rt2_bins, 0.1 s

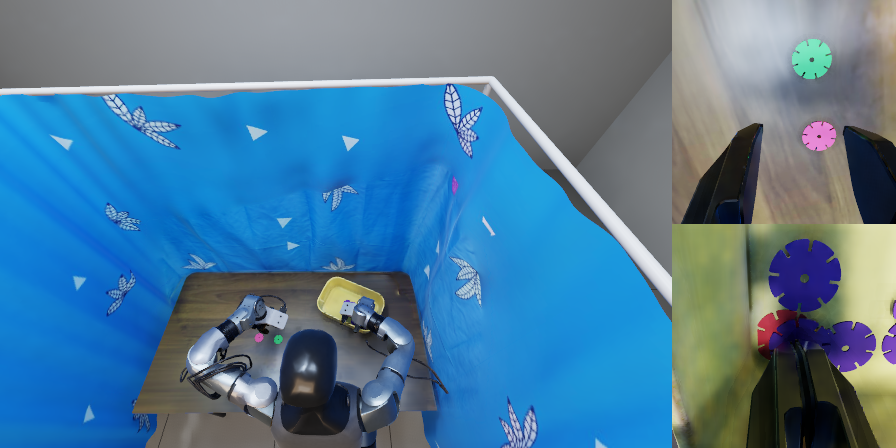R 293 -127 20, -1 0 -100, 92 -38 -1, 0. L 251 211 96, -4 -10 -99, -97 23 1, 40. Camera -82 -58 1075, 64 4 -77, 4 -100 -2

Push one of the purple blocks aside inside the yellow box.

0 134 124 128 128 130 127 255 128 128 128 128 128 128 130
